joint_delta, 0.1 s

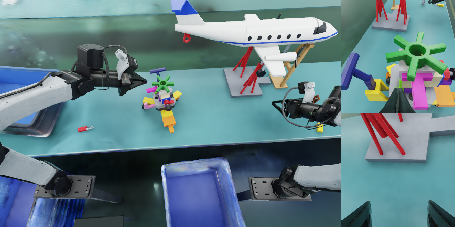R joints -31 79 38 -18 -47 -26, 314 -444 100, 68 45 -58, 30 -89 -34, 56. L joints -27 90 62 -5 42 23, 336 104 211, 26 -88 -41, -96 -28 0, 0. Camera -85 -3 714, 49 1 -87, 1 -100 -1

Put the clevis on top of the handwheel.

R459519505575508481499 L500500501500500500500
